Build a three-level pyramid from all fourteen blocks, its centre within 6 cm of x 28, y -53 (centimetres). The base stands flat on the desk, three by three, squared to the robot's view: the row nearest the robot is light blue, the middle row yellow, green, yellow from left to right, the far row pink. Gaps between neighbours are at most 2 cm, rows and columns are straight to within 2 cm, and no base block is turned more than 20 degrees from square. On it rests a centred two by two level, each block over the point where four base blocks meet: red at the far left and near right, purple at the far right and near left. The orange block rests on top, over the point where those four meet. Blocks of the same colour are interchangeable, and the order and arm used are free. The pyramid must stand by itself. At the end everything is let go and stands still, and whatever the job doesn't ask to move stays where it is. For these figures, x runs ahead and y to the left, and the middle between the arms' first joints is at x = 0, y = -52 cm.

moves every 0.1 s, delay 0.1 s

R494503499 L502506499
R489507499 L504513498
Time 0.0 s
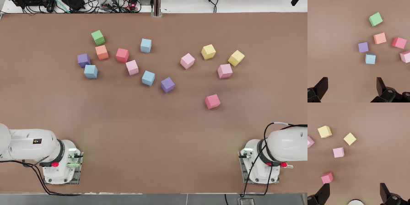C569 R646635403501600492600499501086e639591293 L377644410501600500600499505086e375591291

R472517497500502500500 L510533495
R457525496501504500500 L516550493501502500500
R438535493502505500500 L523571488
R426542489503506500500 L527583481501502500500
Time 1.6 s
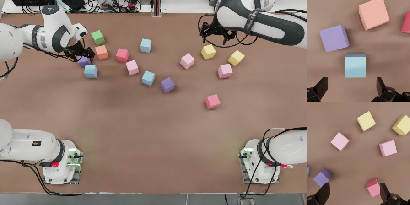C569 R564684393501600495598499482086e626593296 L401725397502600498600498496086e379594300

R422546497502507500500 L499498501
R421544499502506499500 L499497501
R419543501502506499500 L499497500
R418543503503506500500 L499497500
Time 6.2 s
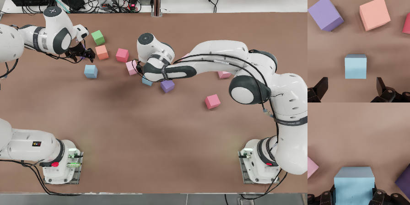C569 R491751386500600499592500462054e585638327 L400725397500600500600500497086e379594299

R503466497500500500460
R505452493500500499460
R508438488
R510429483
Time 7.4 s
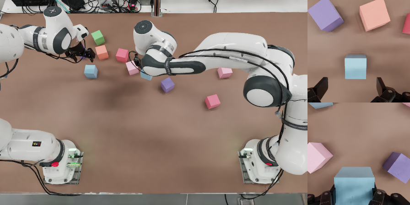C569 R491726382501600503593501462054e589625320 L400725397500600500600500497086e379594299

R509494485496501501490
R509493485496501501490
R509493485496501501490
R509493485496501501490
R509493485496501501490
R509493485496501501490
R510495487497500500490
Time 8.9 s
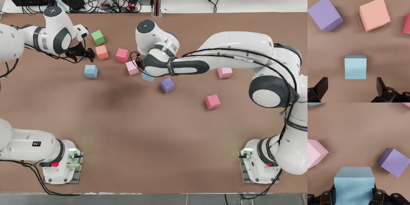C569 R493723379500600501592500461054e591621319 L400725397500600500600500497086e379594299

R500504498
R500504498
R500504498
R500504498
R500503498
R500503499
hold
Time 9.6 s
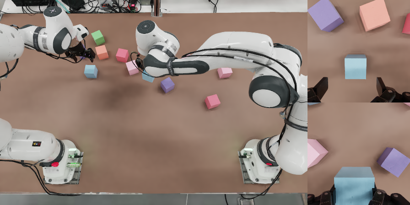C569 R493724378501600501592500461054e591621319 L400725397500600500600500497086e379594299

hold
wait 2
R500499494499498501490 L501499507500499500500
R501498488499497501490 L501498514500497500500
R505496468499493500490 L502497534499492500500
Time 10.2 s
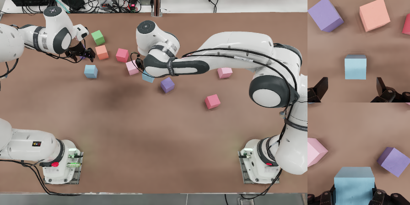C569 R493724377500600500593500463054e592620318 L400724398500600501600500497086e379594301

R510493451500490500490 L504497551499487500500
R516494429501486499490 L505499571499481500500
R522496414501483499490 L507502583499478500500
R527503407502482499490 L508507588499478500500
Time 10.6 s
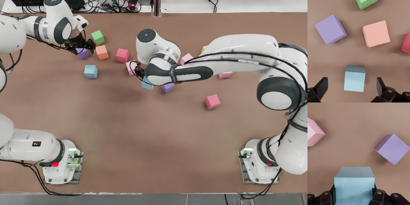C569 R493725360499600498597501475054e595614313 L401721414500600501599500511086e380599311

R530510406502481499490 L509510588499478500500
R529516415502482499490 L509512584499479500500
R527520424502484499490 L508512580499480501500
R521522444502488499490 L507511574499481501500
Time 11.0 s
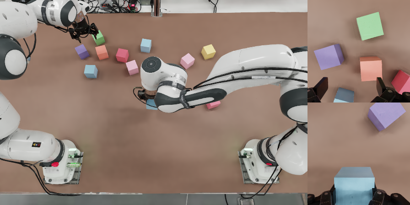C569 R499730331500600498600500493054e599606304 L402724438500600500595499530086e382611328

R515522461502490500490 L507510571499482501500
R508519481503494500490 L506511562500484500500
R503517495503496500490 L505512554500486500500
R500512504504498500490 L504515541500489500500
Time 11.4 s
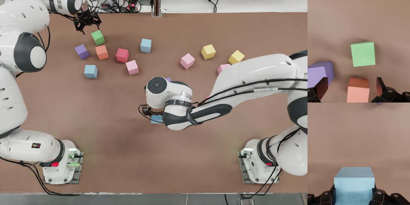C569 R504737319500600496600500500054e600604301 L404727455499600499590501544086e384625340

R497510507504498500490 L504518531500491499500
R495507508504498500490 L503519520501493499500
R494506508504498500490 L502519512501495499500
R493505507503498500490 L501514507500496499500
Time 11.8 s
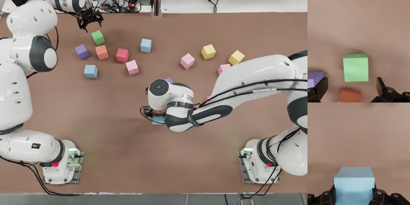C569 R505738319500600497600500501054e600604301 L404733461499600499588501548086e385635346

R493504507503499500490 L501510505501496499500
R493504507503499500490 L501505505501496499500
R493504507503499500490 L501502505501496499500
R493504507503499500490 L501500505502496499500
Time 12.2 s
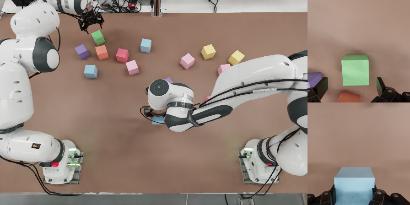C569 R505738319500600497600500501054e600604301 L404735461499600498588502548086e386637347

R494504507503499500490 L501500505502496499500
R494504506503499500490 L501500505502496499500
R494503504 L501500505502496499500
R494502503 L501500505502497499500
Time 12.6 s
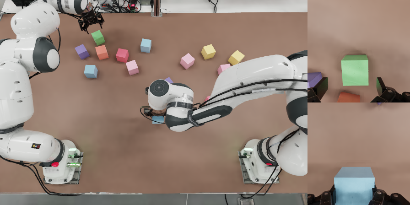C569 R505739320499600498600501502054e599604301 L405735461499600498588502548086e386638347

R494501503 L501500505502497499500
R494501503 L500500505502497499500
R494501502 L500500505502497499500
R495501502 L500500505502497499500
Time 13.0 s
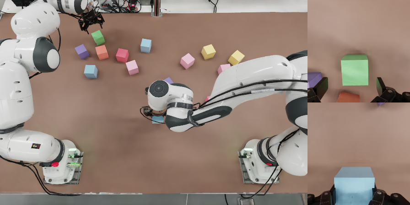C569 R504739321499600500600501502054e599604301 L405735461499600498588502548086e386638347

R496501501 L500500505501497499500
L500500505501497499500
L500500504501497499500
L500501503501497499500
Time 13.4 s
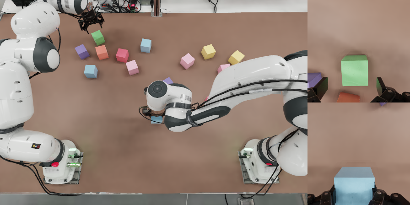C569 R503740321499600500600501502054e598605301 L405735462499600499587502549086e386638347

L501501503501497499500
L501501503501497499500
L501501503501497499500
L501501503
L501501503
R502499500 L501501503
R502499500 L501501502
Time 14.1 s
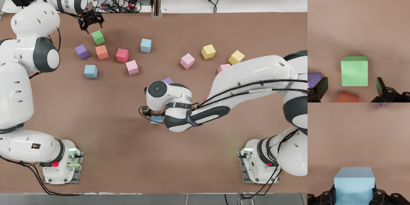C569 R503740321499600500600501502054e598605301 L405735462499600499587501550086e386638347

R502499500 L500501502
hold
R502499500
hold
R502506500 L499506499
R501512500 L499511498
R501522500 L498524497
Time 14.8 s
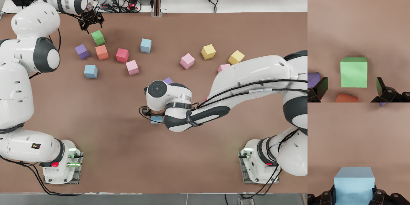C569 R503740321500600500600500502054e597606302 L404736463499600500586501551086e386639348

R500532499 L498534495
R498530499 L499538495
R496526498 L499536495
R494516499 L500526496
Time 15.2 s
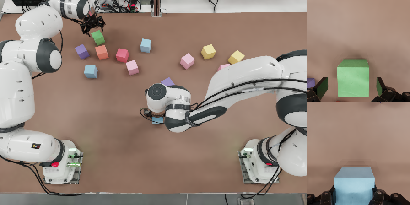C569 R505748321502600500600498502054e595608303 L404746463499600500586501551086e386642349

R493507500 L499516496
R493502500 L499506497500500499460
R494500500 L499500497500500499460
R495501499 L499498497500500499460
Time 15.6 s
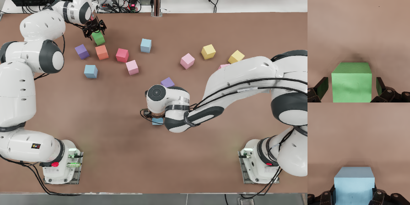C569 R504749321501600500600499502054e594609304 L404751463499600500586501551070e386644350

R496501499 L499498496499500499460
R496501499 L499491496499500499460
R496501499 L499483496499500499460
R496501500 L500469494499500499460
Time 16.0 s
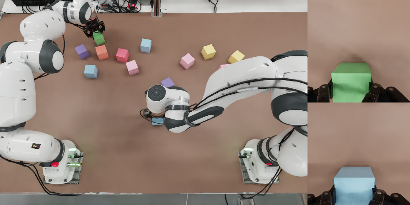C569 R504749321501600500600499502054e594609304 L404750463499600501586500551054e386643350

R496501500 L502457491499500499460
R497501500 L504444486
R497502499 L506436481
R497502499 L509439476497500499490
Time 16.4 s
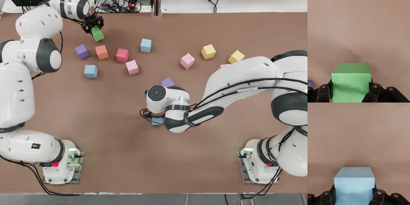C569 R504749321501600500600499502054e594609304 L405738465499600503586499551054e386639348

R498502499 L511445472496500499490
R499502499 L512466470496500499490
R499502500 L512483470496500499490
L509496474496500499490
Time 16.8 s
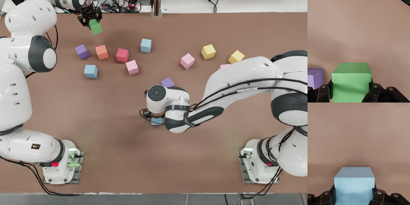C569 R503749321500600500600500502054e594609304 L407724461499600503586500551054e386631344

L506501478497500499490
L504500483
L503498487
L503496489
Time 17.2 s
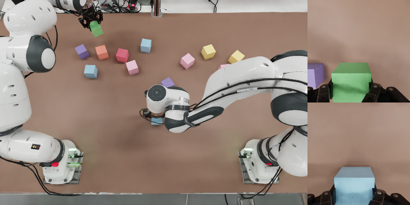C569 R503749321500600500600500502054e594609304 L408726459499600501586501551054e387630343

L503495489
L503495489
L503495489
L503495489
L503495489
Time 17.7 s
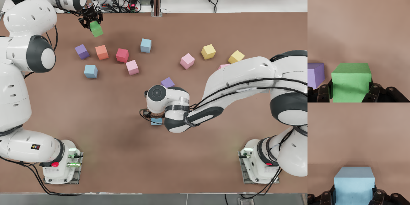C569 R503750321500600500600500502054e593610304 L408725458499600501586501551054e387629343

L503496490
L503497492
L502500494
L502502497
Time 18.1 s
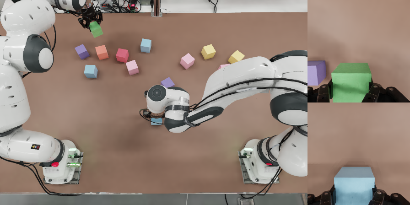C569 R503750321500600500600500502054e593610304 L408724456499600500586501551054e387627341

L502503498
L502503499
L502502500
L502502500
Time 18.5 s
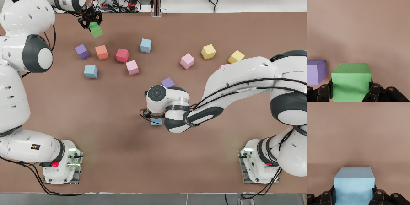C569 R503750321500600500600500502054e593610304 L408724456499600500586501551054e387626341

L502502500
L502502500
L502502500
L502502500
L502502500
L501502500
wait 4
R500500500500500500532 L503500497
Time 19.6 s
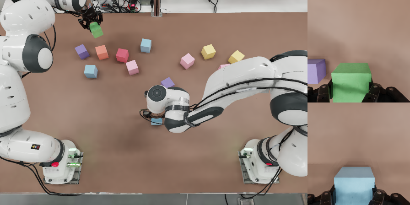C569 R503750321500600500600500502054e593610304 L409724456499600500586501551054e387626341

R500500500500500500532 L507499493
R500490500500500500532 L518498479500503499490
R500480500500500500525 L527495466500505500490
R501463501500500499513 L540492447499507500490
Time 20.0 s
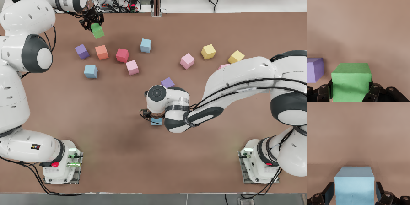C569 R503749321499600500600501502085e594609304 L413725453501600500587499549054e387623339

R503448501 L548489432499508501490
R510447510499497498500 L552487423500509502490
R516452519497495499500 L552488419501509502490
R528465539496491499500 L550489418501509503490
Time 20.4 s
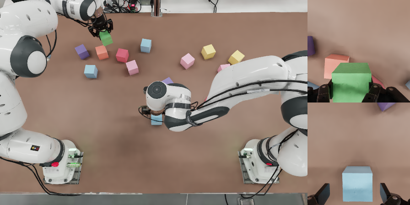C569 R503736325499600504600501504086e599604301 L431723435503600499591498542054e390614329

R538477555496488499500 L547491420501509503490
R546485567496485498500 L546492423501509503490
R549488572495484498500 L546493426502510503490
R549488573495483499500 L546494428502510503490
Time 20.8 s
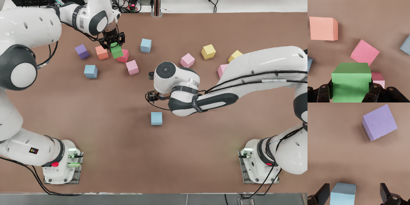C569 R514731346500600504599500517086e606601303 L448721410503600498594498533054e393604317

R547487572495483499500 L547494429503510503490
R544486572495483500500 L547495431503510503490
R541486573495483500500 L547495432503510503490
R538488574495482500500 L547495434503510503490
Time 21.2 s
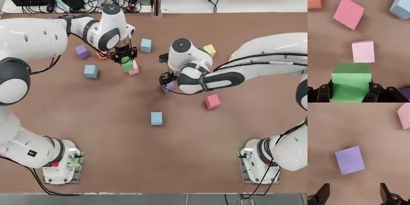C569 R530729371501600504594498534086e612601308 L466721387502600497597499524054e396600308

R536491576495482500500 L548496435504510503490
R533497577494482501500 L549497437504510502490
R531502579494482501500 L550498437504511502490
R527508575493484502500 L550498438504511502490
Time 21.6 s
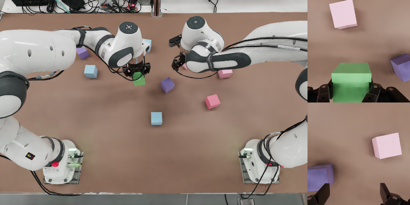C569 R545725395502600505586496550086e616603315 L483721365502600496599499515054e399598302

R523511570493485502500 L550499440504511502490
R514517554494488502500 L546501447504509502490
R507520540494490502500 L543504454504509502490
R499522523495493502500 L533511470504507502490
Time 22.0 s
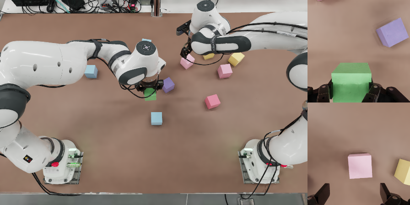C569 R555728414501600504580497560086e618609324 L497721344501600497600499506054e403598298

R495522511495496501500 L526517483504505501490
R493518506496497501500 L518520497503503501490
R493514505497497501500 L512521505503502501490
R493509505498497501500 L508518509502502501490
